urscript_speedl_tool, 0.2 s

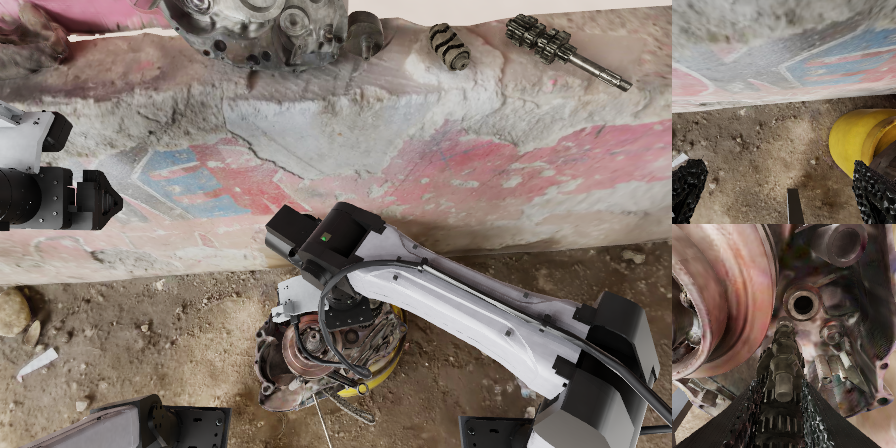R 4 583 139, 3 100 -3, -19 3 98, 28. L -337 393 228, 2 90 44, 100 -1 -3, 94. Camera 705, -2 90 44, 100 2 0

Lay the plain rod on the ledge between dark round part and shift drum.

speedl(in_tool([0.002, -0.002, -0.002, 0.00, 0.00, -0.04]), a=5) # right
rq_move(190) # right
speedl(in_tool([0.000, 0.000, 0.000, 0.00, 0.00, 0.00]), a=5) # left
rq_move(0) # left
